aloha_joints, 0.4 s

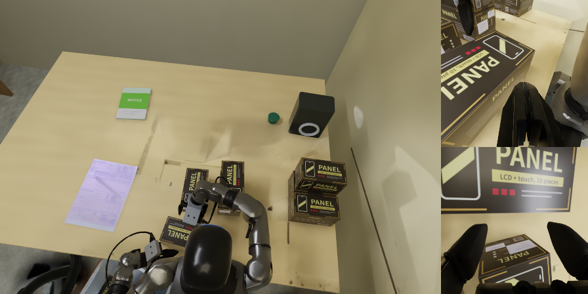R joints -100 -16 76 24 16 -18 77, 211 106 102, -32 30 -90, 17 95 25, 66. L joints 58 43 28 -39 -37 -9 -66, 76 136 100, 34 -87 -35, -91 -40 12, 0. Camera -100 -15 1121, 53 2 -85, 8 -100 2
[1.020, 0.747, 0.485, -0.676, -0.641, -0.158, -1.148, 0.00, -1.748, -0.280, 1.320, 0.421, 0.275, -0.308, 1.351, 0.80]

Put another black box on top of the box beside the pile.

[0.851, 0.620, 0.283, -0.499, -0.459, -0.242, -1.083, 0.00, -1.660, -0.228, 1.391, 0.470, 0.192, -0.339, 1.275, 0.81]
